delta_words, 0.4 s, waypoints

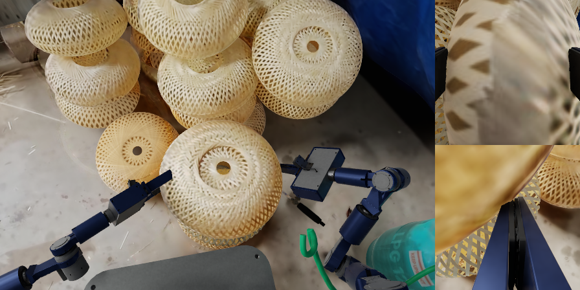R 272 881 312, -57 75 35, 56 4 83, 0. L -80 868 259, 74 24 62, 27 -96 5, 82. Camera 1270, 8 91 40, 100 -8 0

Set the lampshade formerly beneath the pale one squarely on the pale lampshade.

R right 5 down 1 near 2 ccw 1 tipright 1 L right 9 down 1 near 2 tipaway 0 close 2
